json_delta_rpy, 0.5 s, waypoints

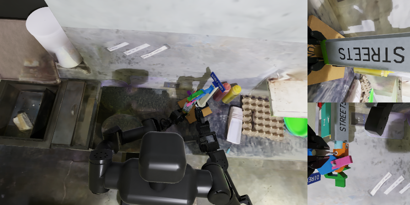R 377 -211 288, 96 29 -2, 2 1 100, 12. L 434 -176 76, 65 -71 -29, -74 -68 1, 24. Camera 37 29 1284, 34 2 -94, 8 -100 1

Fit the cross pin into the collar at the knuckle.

{"right": {"position": {"x": 5.1, "y": 3.5, "z": -0.4}, "rotation": {"roll": 0.2, "pitch": -0.5, "yaw": -0.6}, "grip": 0.00}, "left": {"position": {"x": 0.0, "y": 0.1, "z": -0.3}, "rotation": {"roll": 0.1, "pitch": -0.1, "yaw": 0.0}, "grip": 0.00}}
